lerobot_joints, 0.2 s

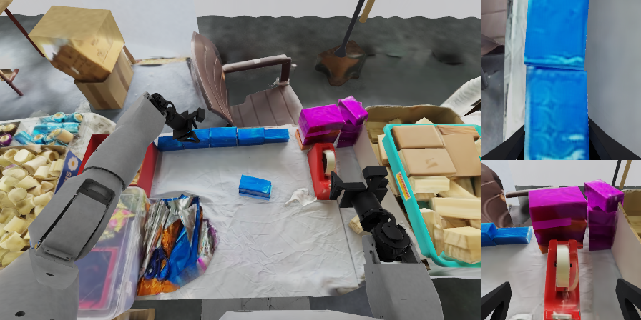R joints 30 -4 -3 125 -4 -25 1, 451 -242 203, 94 2 -35, 2 -100 0, 89. L joints 40 27 -40 -47 -13 1 71, 697 232 50, 3 -51 -86, -100 -8 1, 45. Torso joints -241. Base. Head 0 60. Camera 161 61 802, 49 0 -87, -1 -100 -1
{"right_j1.pos": 30.2, "right_j2.pos": -3.9, "right_j3.pos": -2.5, "right_j4.pos": 125.3, "right_j5.pos": -4.4, "right_j6.pos": -25.5, "right_j7.pos": 1.2, "right_grip.pos": 99, "left_j1.pos": 40.1, "left_j2.pos": 27.0, "left_j3.pos": -39.7, "left_j4.pos": -46.6, "left_j5.pos": -13.5, "left_j6.pos": 1.1, "left_j7.pos": 71.5, "left_grip.pos": 50, "t1.pos": -241.0, "forward.pos": 0.0, "left.pos": 0.0, "turn_left.pos": 0.0, "pan.pos": 0.0, "tilt.pos": 60.5}

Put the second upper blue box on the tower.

{"right_j1.pos": 30.2, "right_j2.pos": -3.9, "right_j3.pos": -2.5, "right_j4.pos": 125.3, "right_j5.pos": -4.4, "right_j6.pos": -25.5, "right_j7.pos": 1.2, "right_grip.pos": 99, "left_j1.pos": 40.0, "left_j2.pos": 27.2, "left_j3.pos": -39.6, "left_j4.pos": -47.5, "left_j5.pos": -13.5, "left_j6.pos": 1.5, "left_j7.pos": 71.9, "left_grip.pos": 38, "t1.pos": -241.0, "forward.pos": -0.1, "left.pos": 0.0, "turn_left.pos": 0.0, "pan.pos": 0.0, "tilt.pos": 60.5}
